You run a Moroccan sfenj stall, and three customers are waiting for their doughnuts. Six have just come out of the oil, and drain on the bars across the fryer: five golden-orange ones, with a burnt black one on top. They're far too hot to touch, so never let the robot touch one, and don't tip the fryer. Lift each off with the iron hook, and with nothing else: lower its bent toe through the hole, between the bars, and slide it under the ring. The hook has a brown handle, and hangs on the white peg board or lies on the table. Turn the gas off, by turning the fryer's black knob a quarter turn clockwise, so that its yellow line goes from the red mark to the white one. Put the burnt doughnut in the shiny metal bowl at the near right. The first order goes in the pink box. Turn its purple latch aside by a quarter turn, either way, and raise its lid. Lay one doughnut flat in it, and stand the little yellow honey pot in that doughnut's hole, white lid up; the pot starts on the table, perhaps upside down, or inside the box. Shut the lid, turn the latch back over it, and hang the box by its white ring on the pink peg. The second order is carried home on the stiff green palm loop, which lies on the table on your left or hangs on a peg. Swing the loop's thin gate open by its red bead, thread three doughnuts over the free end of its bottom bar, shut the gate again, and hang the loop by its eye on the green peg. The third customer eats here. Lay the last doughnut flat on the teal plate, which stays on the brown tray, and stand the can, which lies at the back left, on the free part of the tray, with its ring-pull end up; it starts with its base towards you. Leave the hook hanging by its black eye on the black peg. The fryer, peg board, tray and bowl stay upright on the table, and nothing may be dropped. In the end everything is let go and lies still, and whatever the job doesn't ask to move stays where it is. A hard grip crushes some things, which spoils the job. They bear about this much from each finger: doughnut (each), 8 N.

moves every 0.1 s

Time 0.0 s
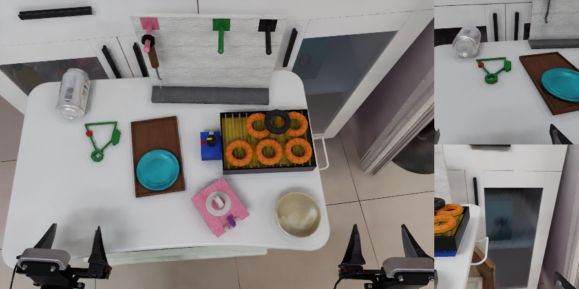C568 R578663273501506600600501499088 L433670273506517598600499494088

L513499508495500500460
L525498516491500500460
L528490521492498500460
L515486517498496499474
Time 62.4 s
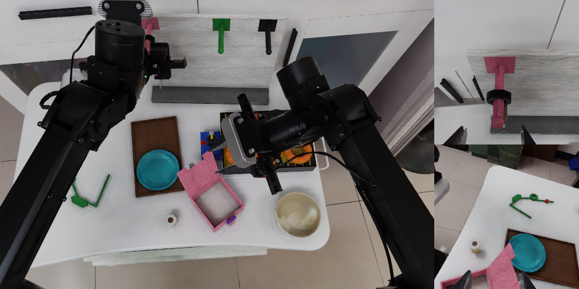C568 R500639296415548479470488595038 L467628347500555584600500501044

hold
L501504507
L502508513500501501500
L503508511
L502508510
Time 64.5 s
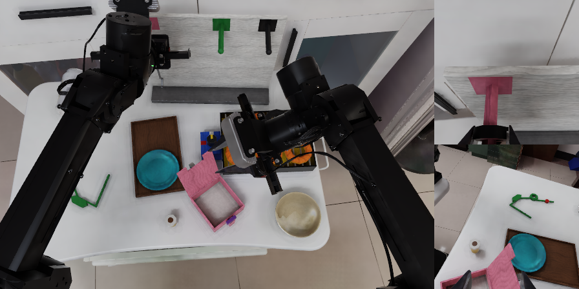C568 R500639296415548479470488595038 L468634357501554584600500499025

hold
hold
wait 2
L500499497
L500498495
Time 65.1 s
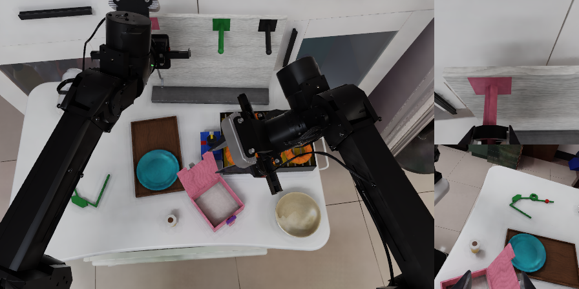C568 R500639296415548479470488595038 L468634357501555584600500499025

L499499493
L499498491
L499497491
L499498492
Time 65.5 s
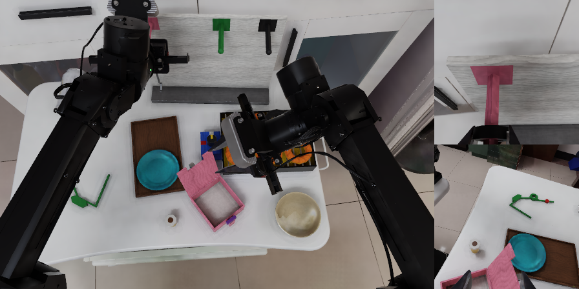C568 R500639296415548479470488595038 L468634354501555583600500498025

L499497495
L499497497
L499497499
L499497499
L499497499
L499497499
L499497499
L499498499
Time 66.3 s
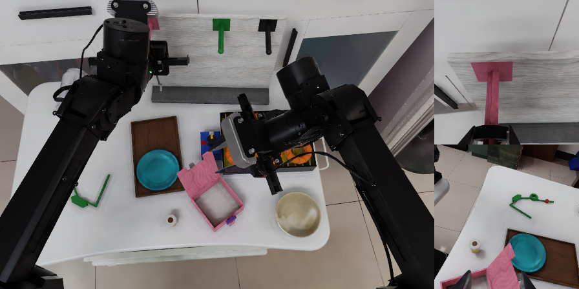C568 R500639296415548479470488595038 L468634353501555583600500498025

L499498499
hold
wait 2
L500498499
L500496499
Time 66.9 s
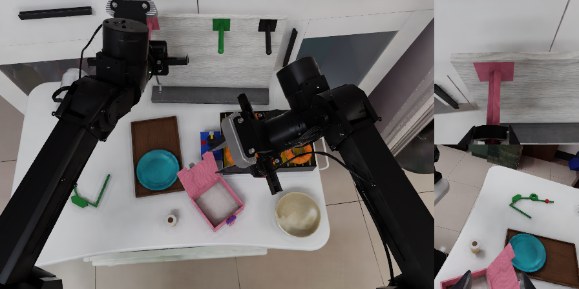C568 R500639296415548479470488595038 L468633353501555584600500499025

L500497497
L500499496
L500500495
L500500494
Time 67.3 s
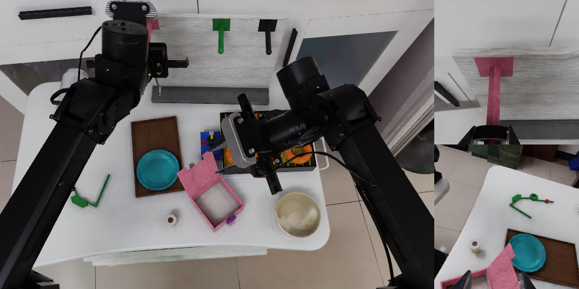C568 R500639296415548479470488595038 L468633351501556583600500499025

L500499494
L500499494
L500499496
L500499495
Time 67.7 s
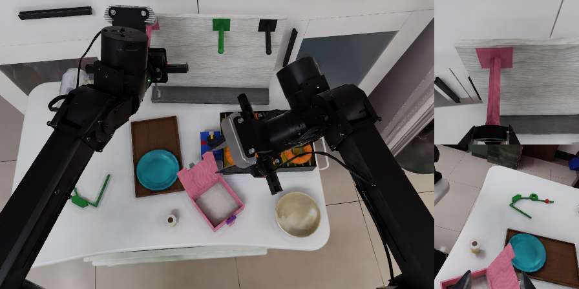C568 R500639296415548479470488595038 L468633348501556583600500499025

L500499494
L500499496
hold
hold
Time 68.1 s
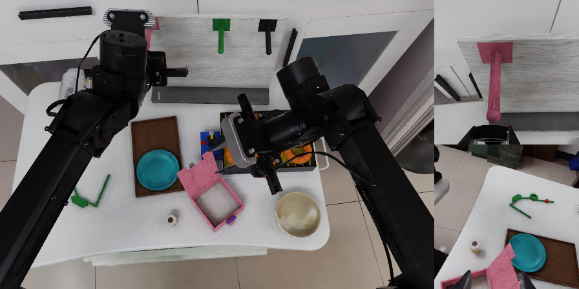C568 R500639296415548479470488595038 L468633347501555583600500499025

hold
hold
hold
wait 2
L500501491500502501490
